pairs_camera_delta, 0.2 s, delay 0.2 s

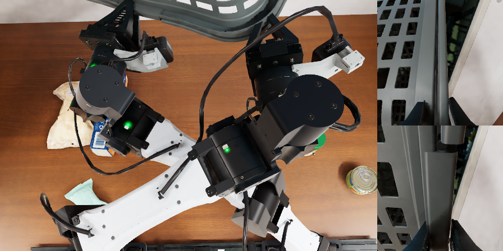R -100 -196 534, 29 -93 25, 29 33 90, 18. L 111 -147 450, -7 -93 35, 27 33 91, 17. Camera 895, -1 -36 -93

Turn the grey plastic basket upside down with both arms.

R: position x=-3 y=-1 z=+1 rotation rx=+0.0 ry=+1.2 rz=-1.1 grip=-18 | L: position x=-1 y=+1 z=-2 rotation rx=+0.1 ry=+1.3 rz=+0.3 grip=-17
